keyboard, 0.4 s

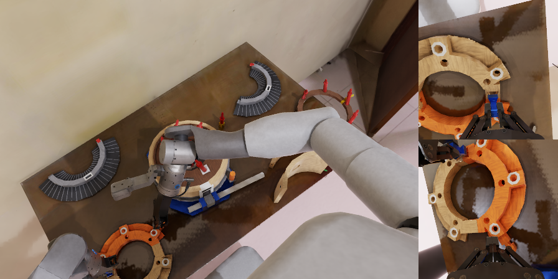R -149 849 192, -29 82 -50, -31 41 86, 0. L -268 854 78, -1 100 0, -90 -1 -44, 10. Camera 901, 0 88 48, 100 0 0

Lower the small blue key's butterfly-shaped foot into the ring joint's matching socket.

L> f6 x10
